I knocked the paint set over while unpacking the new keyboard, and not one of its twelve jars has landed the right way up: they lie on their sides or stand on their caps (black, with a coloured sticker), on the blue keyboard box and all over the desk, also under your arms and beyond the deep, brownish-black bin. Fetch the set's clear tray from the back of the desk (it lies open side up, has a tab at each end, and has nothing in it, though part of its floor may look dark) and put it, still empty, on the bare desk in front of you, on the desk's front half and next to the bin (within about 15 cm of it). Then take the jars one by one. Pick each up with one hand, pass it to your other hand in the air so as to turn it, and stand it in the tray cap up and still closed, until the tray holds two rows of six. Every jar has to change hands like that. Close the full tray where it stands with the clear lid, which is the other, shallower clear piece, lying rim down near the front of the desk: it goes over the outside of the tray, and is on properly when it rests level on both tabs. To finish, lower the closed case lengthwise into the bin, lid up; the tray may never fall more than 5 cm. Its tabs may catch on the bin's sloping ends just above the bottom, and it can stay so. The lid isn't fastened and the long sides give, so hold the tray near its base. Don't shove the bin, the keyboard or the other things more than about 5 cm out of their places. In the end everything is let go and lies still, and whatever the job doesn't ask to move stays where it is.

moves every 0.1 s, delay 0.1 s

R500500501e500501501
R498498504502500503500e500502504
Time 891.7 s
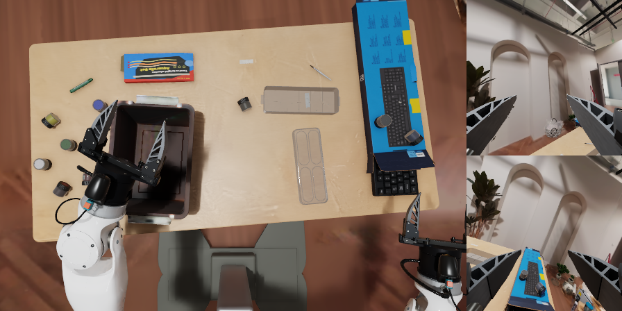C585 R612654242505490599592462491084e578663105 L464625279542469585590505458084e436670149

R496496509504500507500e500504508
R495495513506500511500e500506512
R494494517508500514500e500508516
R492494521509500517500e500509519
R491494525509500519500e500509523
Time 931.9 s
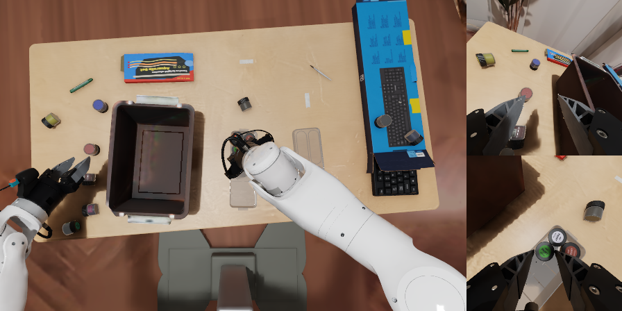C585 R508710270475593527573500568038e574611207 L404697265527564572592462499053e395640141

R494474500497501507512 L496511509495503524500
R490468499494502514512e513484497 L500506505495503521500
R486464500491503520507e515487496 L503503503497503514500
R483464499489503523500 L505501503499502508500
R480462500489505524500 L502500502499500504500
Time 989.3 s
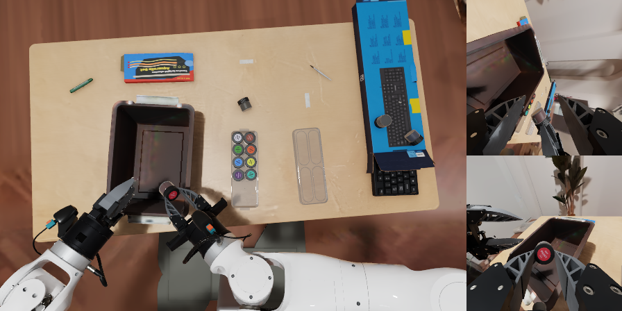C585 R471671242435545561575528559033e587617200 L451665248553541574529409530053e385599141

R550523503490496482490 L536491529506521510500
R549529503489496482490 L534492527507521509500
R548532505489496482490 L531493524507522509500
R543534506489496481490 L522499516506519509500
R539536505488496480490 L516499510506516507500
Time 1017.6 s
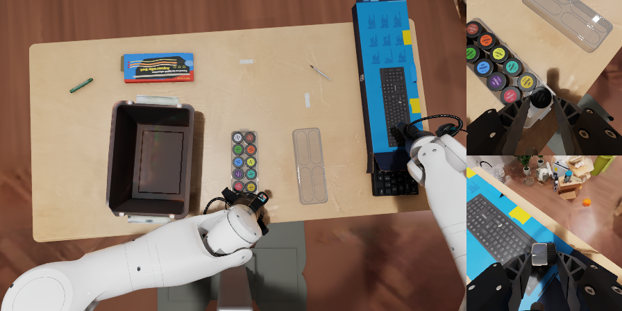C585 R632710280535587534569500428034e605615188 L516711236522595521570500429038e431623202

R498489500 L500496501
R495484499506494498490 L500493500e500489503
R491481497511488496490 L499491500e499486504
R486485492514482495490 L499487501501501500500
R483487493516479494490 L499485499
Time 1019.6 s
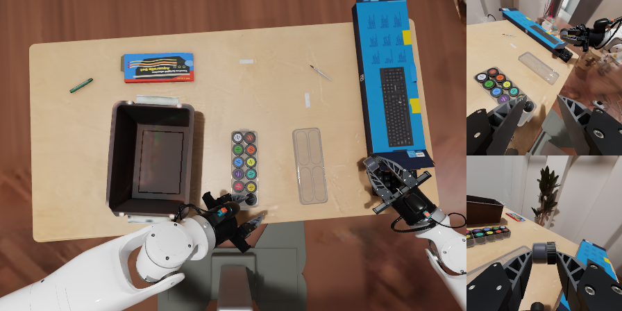C585 R587683261440523577571472564034e624609157 L516678234569567526559469425050e403614185

R469487488511475490490 L496481498502500489500
R469487488510475489490 L497482497502501489500
R469486488510476488490e498500505 L497482499502500489500
R469485489510476488490e498500505 L498483498501500489500
R469486488510476488490 L498484498501500489500
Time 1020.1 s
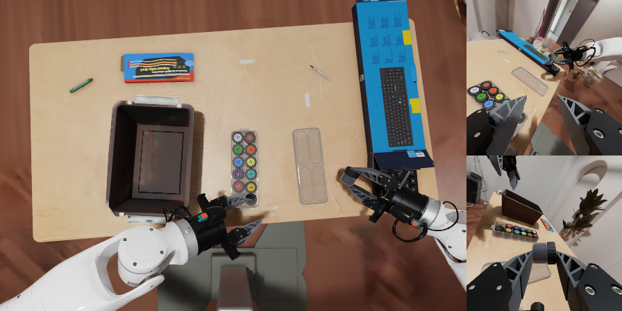C585 R570678253416528546527448581034e623608161 L516667233582550527550460423050e397613177

R470487489510476486490 L499486499502500488500
R470485489510476485490 L499488498502501488500
R470484489510476485490 L499491499501500489500
R470485489510477485490 L499492500501500489500
R472486490511478484490 L501494499501501488500
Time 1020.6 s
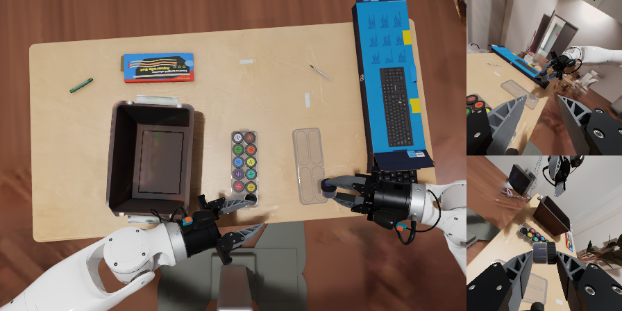C585 R556673246414549513474435571034e621605166 L517659232592529527538452421050e395615173

R473486490511478483490 L501496501501500488500e501514496
R473486490511478482490 L502498500501500489500e503515497
R474486490511479481490e492492515 L503499499501500489500
R475487490511480481490e491492515 L503501499501501490500
R475487491512480481490 L503502499501501491500
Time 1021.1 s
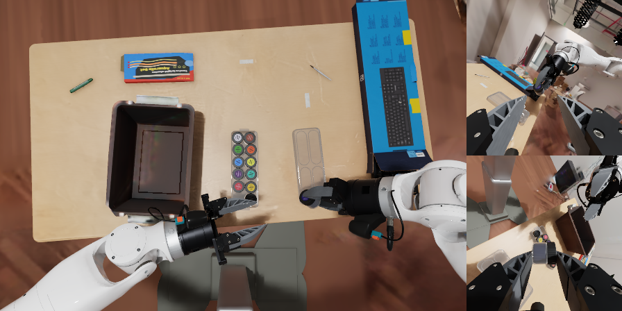C585 R544668240435576494429442540034e617599173 L518655233596507527526447419050e396621173

R477488491513480480490 L503503500500500493500
R478487491513481480490 L503503500500500494500
R480489492512484482490 L502502500500500495500
R482490493511486484490 L502502500500500496500
R489494494507491489490 L502502500500500497500
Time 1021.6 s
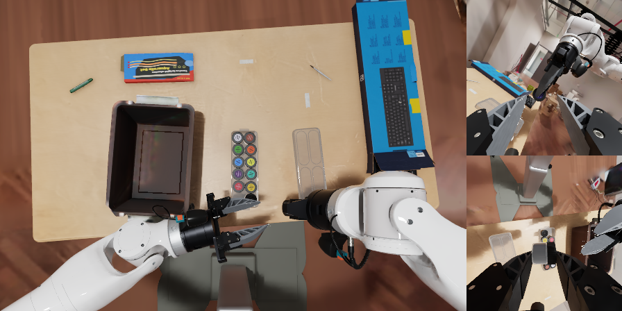C585 R534663236469595497405469503034e611592182 L519656233596495526519446418050e398625174

R492495496505494494490 L501502500
R497498499503498497490
R498499500
hold
hold
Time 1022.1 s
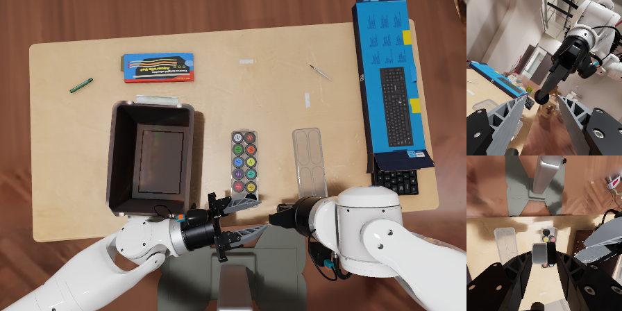C585 R531661235477597501403477495034e608589185 L520656233596493526518445418050e400627175

hold
L507503500
L515505500
L523507500
L526509501500501500500
L519507500
L510504500
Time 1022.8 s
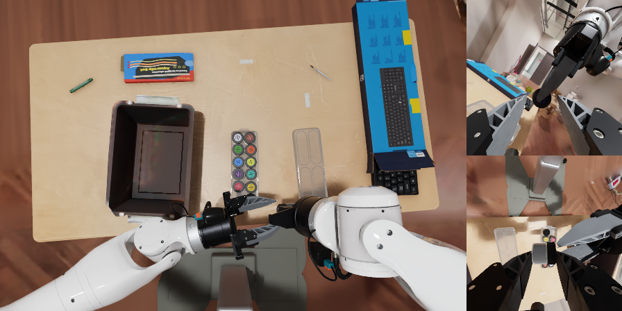C585 R531661235477597501403477495034e608589185 L529659233596492525517445418050e404630179

L503503500500500500460
L501502499500500500460
L500502499500500500465
L500502500500500500468
L500502500500500501468
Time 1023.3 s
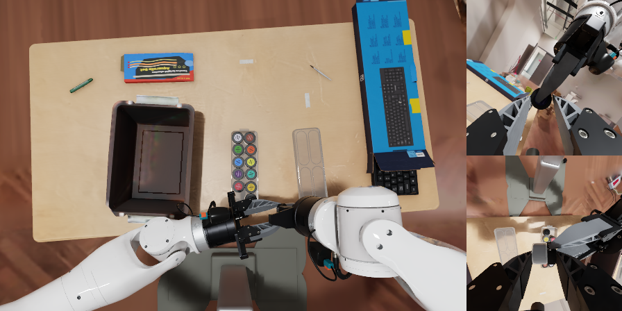C585 R531661235477597501403477495034e608589185 L530659233596492525517445418033e405631180

L500502500500500501468
hold
hold
R500500499499500500514
R500500499499500500512
R499500500500500500509
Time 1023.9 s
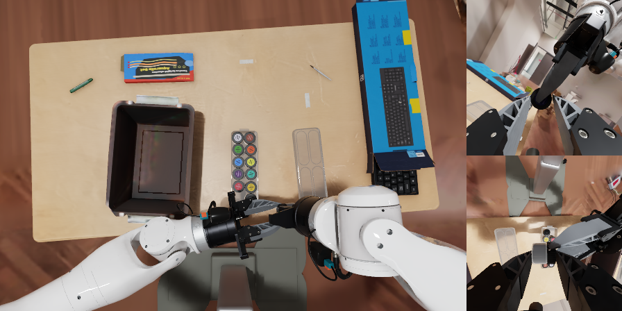C585 R531661235477597500403477495040e608589185 L530660233596493525517445418033e405631180

L500497500
L500497500
L500498500
R502493500
R504486500
R508483504497503506538
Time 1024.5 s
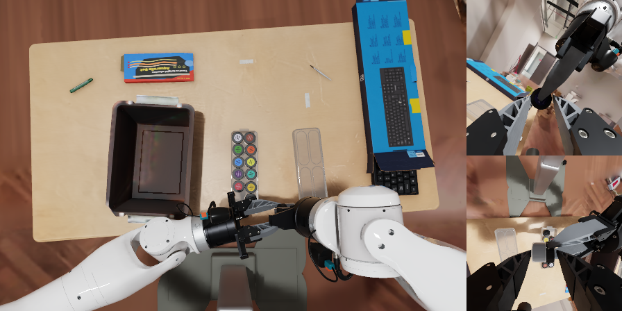C585 R531659235477597500403477495044e608589184 L530660233596493525517445418033e405631180

R512485507492507512538
R512494509488513518524 L494499500
R509502507486516521506 L487499499
R510508506485517521500 L482507501499499508490
R509510507486517520500 L481515501497498517490
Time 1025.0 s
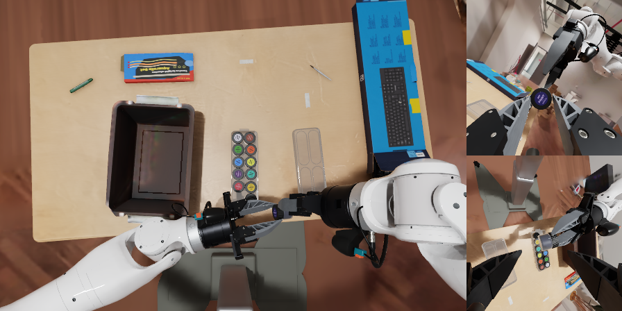C585 R535655238445583489417448522082e614593178 L526661233597497526520445419033e403629178

R510513507486519519500 L481521502497498522490
R510514507486520519500 L482527502497498525490
R512517508486520518500 L482533503497498526490e494490497
R512519508486521518500 L482536503498498526490e499496500
R512521509486522516500 L484537504497498526490
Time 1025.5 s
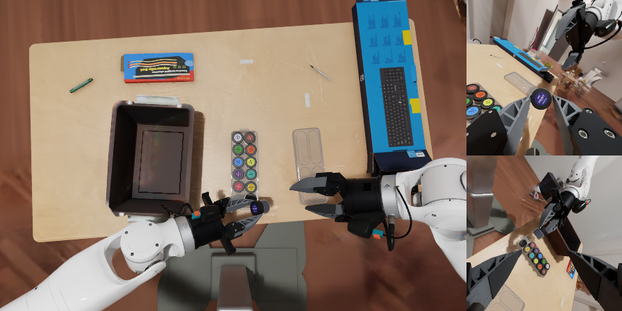C585 R538660242419558496450434557082e618601172 L517676234588539528545455423033e399622177

R513524509485523515500 L486538503497498526490
R512524509486523514500 L490534503497499525490
R513527508486524512500 L492533501496499525490
R512527508485524511500 L494526503497498526490
R512528507485524510500 L497521501497499526490
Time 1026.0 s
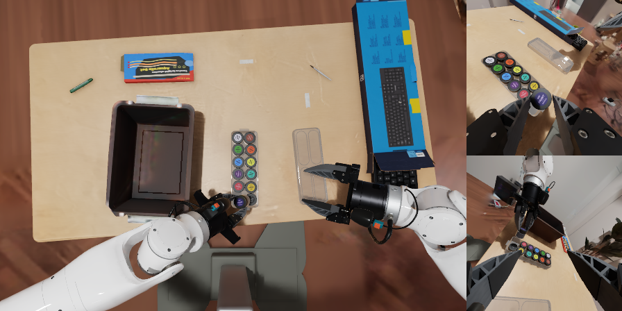C585 R544671248410536523499445583082e621607166 L508696236557577528565479428033e405621184

R511528508485525508500 L501512500498500521490e529506525
R511528507485525507500 L502508500498499518490e528503522
R510527506485524506500 L502505500498499512490
R510528506484524504500 L503502501500501507490
R509527506484525502500 L499502501500500504490
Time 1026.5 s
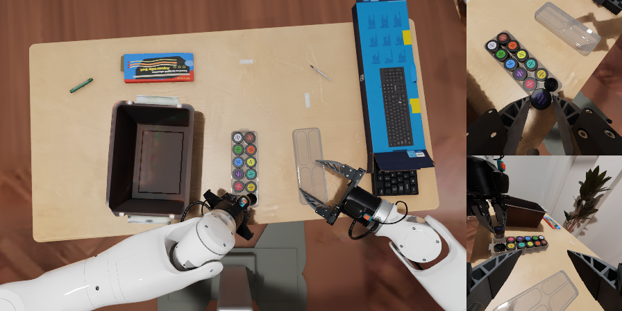C585 R550685254424534555547471584082e622611162 L507702236528592526571498429033e417622195

R508526505484524502500 Le504490506
R507524504483523500500 Le503487506
R506524505482523498500
R503519505483522497500
R502517505482521496500
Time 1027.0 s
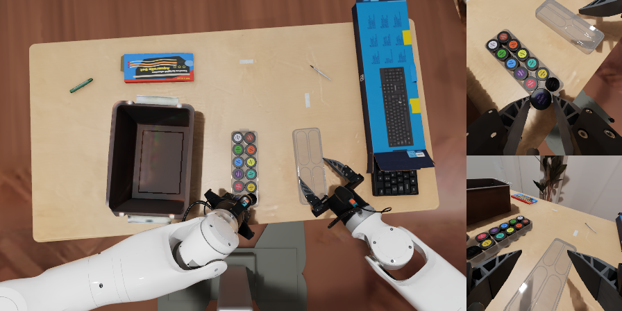C585 R556699257455556570581494558082e621612164 L507702236526593526571500429033e419619197

R501513505482519495500
R500511505482517494500 Le502489505
R500509504481516493500 Le503488505
R501508504480515492500e481506529
R500505505480513492500e477506531
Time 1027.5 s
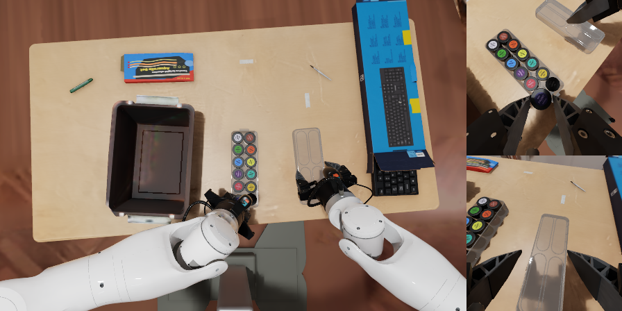C585 R559707258486583554596499527082e615613176 L507702236526593526571500429033e419617198

R499505503479512491500
R500502503481510491500
R499500505483507493500
R501501504488504495500 Le502491503
R501500504494503497500 Le502491503
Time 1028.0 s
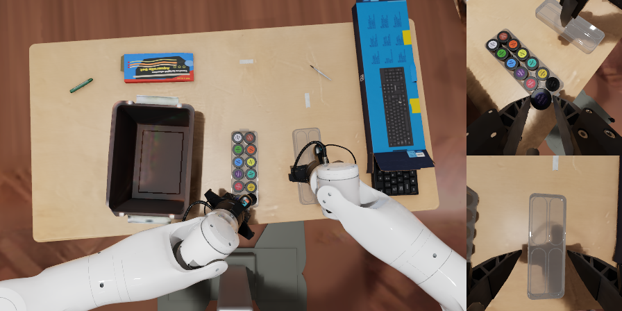C585 R558710258507598519599491511082e602614191 L508702236526593525571499430033e419616198

R501500501497502498500
hold
hold
hold
hold
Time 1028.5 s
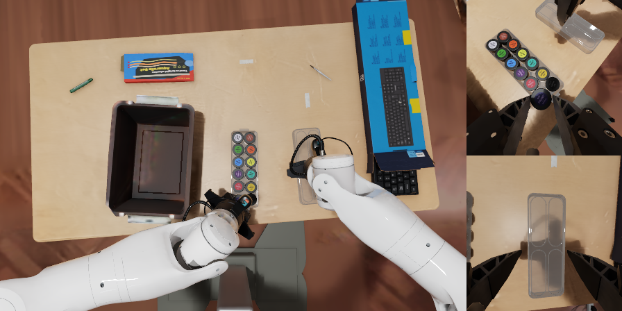C585 R558710259509598517599489509082e599614194 L507702236526593526571500429033e420615199

hold
hold
hold
R499504500 L501501501
R497507501 L501503501
R497514500 L501508500
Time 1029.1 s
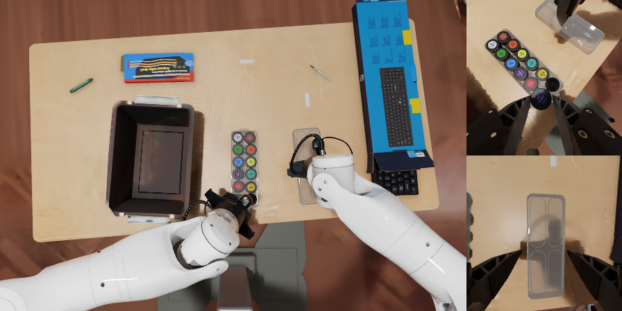C585 R558710259509598517599489509082e598615194 L508702236526593526571500429033e420615199

R498519499 L501513500
R500519498 L500517499
R500516498 L500519499
R496510499 L500516498
R492508496 L500513498
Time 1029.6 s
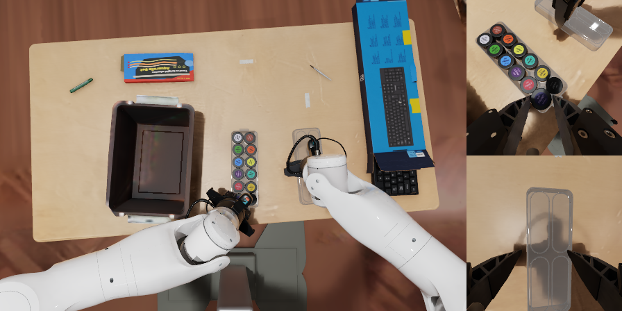C585 R558717260509598518599489509082e596618195 L508709237526593526571500429033e422617199

R490507494 L500508500
R488507492 L500506499
R491502492498500499500 L499505498
R496498492498499496500e495494505 L498504498
R504497496499499497500e499492502 L500499500500500500514
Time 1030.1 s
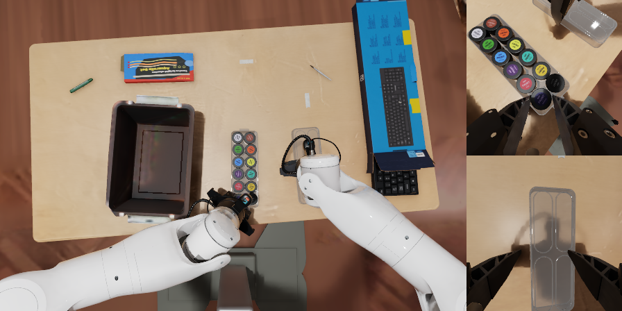C585 R556717259512598517599486508084e594618196 L508712236526593526571500429033e423619199

R511497502 L499497500500500500506
R513499501 L499490500
R513500501 L497484501
R509501501500500503500 L489470503
R505502501500500505500 L480459504501501499500
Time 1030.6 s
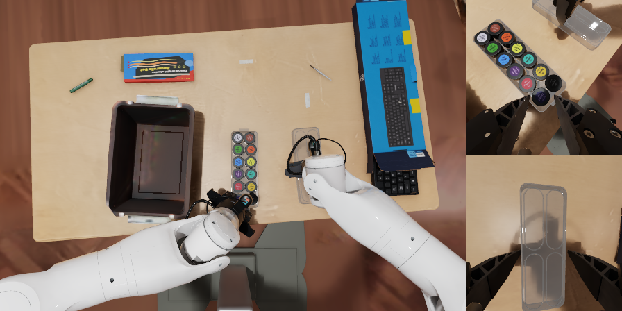C585 R560716259512598516599486510084e596616195 L507705236526593525571499429040e418615197

R505503501500500506500 L467452508503502498511
R503505499499500508500 L457451508504503497511
R504505499499501507500 L449455511504503496506
R503506500499501507500 L447460510504502496500
R502505499499500504500 L445466510504501498500
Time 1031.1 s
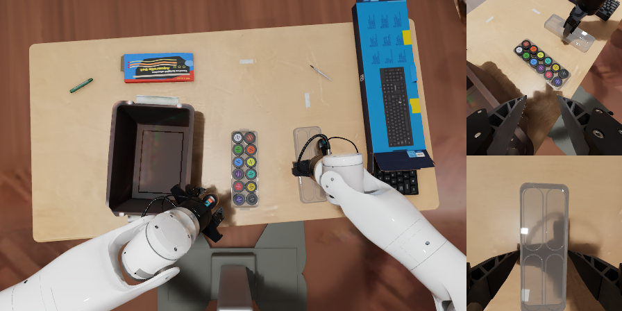C585 R561717260500599516600498509084e599616193 L488684239532591527566499425049e402605185

R502503498e500495501 L445470509503501498500e474483458
Re499494502 L444475510503501497500e478487459
L443479512503501498500
R499500500500500500460 L441484511502500498500
R499500500500500500460 L440486511503500498500
